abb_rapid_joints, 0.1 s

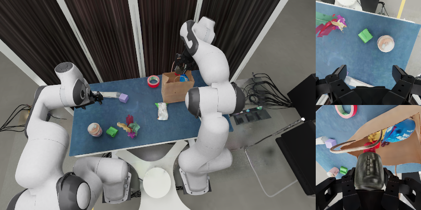R joints 1 17 -9 -92 25 87 -36, 568 -216 337, -27 43 -86, -40 -86 -30, 48. L joints -9 -37 17 -145 10 109 123, 354 319 350, 0 0 -100, -24 97 0, 84. Camera -133 -22 1202, 47 -3 -88, -9 -100 -2
T_ROB_R: MoveAbsJ [0.8,16.8,-9.2,-91.7,25.4,87.2,-35.9], vmax, fine, tool0;
T_ROB_R: g_MoveTo 47.8;
T_ROB_L: MoveAbsJ [-8.7,-37.2,16.7,-144.9,10.5,108.6,122.6], vmax, fine, tool0;
T_ROB_L: g_MoveTo 83.8;

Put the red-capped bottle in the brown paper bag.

T_ROB_R: MoveAbsJ [1.0,18.3,-9.1,-96.4,27.3,92.5,-38.4], vmax, fine, tool0;
T_ROB_R: g_MoveTo 9.6;
T_ROB_L: g_MoveTo 83.7;
